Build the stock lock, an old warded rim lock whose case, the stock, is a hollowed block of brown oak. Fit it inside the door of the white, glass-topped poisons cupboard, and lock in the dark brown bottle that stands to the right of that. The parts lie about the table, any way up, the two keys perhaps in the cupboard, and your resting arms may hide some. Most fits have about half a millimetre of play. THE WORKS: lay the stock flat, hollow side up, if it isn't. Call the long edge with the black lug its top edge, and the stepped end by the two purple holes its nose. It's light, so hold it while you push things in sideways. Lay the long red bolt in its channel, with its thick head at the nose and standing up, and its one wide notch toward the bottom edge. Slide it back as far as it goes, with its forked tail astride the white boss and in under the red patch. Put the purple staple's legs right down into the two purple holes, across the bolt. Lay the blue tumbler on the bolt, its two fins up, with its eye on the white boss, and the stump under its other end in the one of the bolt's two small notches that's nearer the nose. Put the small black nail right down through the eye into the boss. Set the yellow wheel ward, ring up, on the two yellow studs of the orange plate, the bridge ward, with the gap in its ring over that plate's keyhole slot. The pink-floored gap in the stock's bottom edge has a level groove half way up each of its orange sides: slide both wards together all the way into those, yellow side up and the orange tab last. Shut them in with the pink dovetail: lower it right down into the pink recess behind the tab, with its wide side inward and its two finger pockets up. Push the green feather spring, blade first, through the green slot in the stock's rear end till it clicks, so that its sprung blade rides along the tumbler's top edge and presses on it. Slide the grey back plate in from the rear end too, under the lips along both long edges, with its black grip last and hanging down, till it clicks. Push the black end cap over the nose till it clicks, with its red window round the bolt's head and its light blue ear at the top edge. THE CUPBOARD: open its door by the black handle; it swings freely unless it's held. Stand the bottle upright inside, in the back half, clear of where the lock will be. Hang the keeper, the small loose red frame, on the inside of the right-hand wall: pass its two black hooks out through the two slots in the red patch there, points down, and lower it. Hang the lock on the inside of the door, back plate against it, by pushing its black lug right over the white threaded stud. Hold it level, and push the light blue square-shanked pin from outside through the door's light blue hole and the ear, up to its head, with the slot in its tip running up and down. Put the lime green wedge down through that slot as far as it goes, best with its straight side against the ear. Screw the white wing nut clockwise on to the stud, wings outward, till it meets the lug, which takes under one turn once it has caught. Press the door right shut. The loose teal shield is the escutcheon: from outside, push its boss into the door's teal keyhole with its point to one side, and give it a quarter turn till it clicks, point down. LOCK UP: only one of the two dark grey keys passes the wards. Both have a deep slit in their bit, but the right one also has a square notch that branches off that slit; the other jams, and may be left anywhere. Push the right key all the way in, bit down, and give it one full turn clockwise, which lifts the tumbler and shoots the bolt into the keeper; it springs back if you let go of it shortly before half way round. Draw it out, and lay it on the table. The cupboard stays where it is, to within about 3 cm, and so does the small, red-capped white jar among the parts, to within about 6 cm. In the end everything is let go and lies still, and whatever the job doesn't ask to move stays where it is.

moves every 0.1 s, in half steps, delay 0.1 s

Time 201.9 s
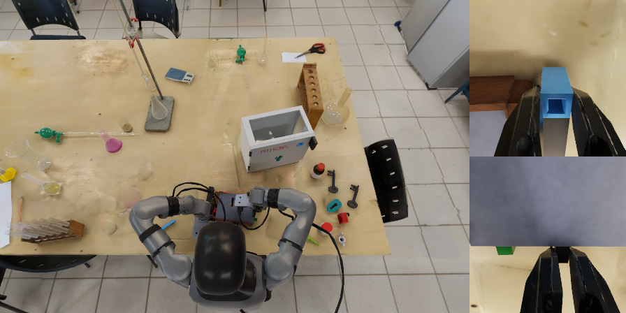C564 R521750311506600500515499599010e547680297 L467750302496600502401496516021e430679292

L524508472492500492490
L528508468491500489490
L532510464489500489490
L536510462489502487490
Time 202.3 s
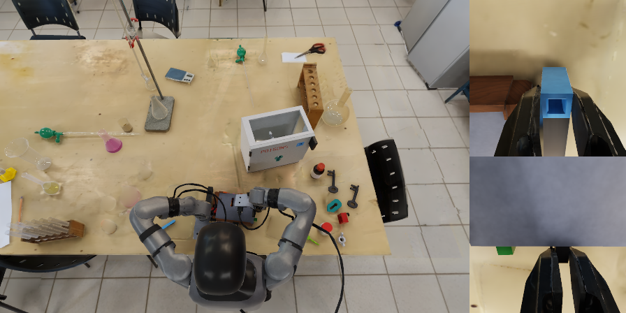C564 R521750311506600500515499599010e547680297 L467750302495600504401495512021e430679292

L542510461487506487490
L546510461487508485490
L552510461487508485490
R490500499 L550506465487508485490
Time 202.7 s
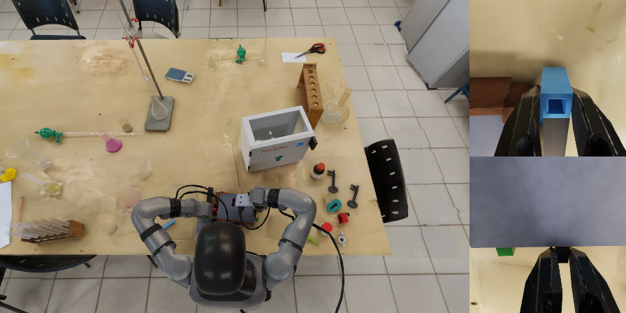C564 R522750312508600501516498599010e547679297 L468751301493600504401493510021e431680293

R488500499 L554506465487508483490
R486500499 L554506465487510481490
R484502499500496506490 L552506465487510481490
R482502499500496506490 L552506467489510481490
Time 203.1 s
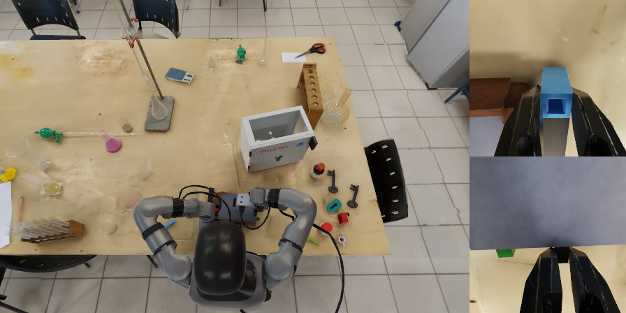C564 R523750312509600501517497599010e547679297 L469751301491600503401491509021e433680294

R480500499498496506490 L550506467489510479490
R480500499498496506490 L548508467489510479490
R480500499498496506490 L548508467489510479490
R480500499498496506490 L546506467489510479490
